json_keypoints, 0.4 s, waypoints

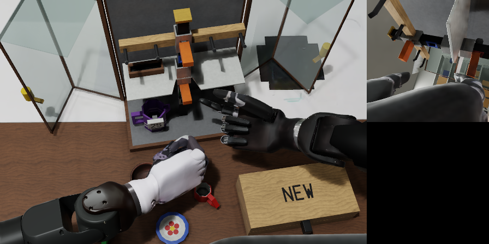R 496 7 193, 47 77 43, 31 31 -90, 61, tips -26 81 166, -27 160 171, -36 102 114, -47 103 106, -63 105 95. L 440 58 108, 89 4 -45, -2 -99 -13, 29, tips 15 106 154, 13 160 153, 27 113 100, 43 111 100, 65 111 101. Camera 97 54 858, 46 0 -89, 1 -100 0
{"right": {"points": [439.0, -85.2, 141.8, 483.3, -5.4, 229.7, 508.2, 19.9, 156.6], "thumb": [-25.9, 80.5, 165.8], "index": [-27.5, 160.4, 170.7], "middle": [-35.6, 102.1, 114.2], "ring": [-46.6, 103.2, 106.5], "little": [-62.8, 104.8, 94.8]}, "left": {"points": [333.5, 53.6, 162.3, 439.9, 34.3, 104.9, 440.9, 82.7, 111.3], "thumb": [15.1, 106.4, 153.6], "index": [12.9, 160.0, 152.7], "middle": [26.6, 113.2, 100.4], "ring": [43.0, 110.9, 99.8], "little": [65.5, 110.7, 101.4]}}

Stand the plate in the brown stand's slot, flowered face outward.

{"right": {"points": [430.9, -90.0, 140.8, 476.0, -9.9, 229.0, 501.7, 15.4, 151.6], "thumb": [-26.1, 81.2, 165.6], "index": [-27.5, 160.1, 170.7]}, "left": {"points": [307.1, 74.4, 166.1, 389.6, 33.6, 80.6, 402.6, 106.1, 90.9], "thumb": [14.7, 100.6, 154.9], "index": [12.6, 167.7, 153.4], "middle": [26.6, 113.2, 100.3]}}
